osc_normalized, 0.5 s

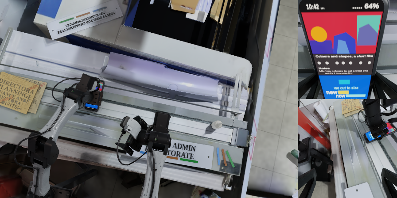R 351 -84 256, 1 82 -57, 94 -20 -28, 98. L 507 136 24, 19 -4 -98, -2 -100 3, 78. Camera 328 -194 1223, 19 4 -98, 20 -98 0

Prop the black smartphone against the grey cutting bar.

[0.000, 0.000, 0.000, 0.000, 0.000, 0.000, -0.99, 0.003, -0.005, 0.007, 0.004, 0.000, 0.001, -0.23]
